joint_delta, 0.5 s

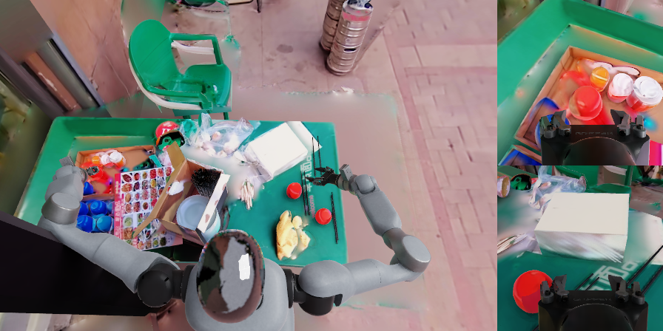R joints -19 25 -41 76 56 -11 -38, 567 -307 82, 49 61 -63, 73 -68 -8, 69. L joints 130 26 -31 -56 -141 20 5, 521 772 107, 47 27 -84, 50 -87 0, 74. Camera -83 -46 1417, 45 3 -89, 4 -100 -1

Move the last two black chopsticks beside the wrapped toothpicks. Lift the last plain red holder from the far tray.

R508581562532674244892486 L500500500500500500500501
